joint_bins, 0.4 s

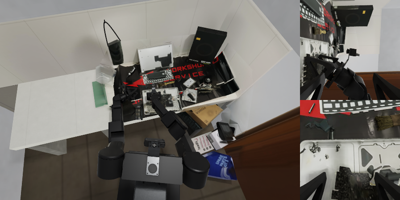R joints -46 -6 52 -45 -36 -30 45, 613 26 46, 58 8 -81, 15 -99 1, 74. L joints 29 -7 10 59 92 -3 -69, 576 167 160, 54 -84 2, -3 0 100, 74. Camera -40 12 1292, 43 3 -90, 8 -100 1

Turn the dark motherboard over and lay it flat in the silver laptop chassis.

130 159 131 59 135 111 174 190 128 128 128 128 128 128 128 192
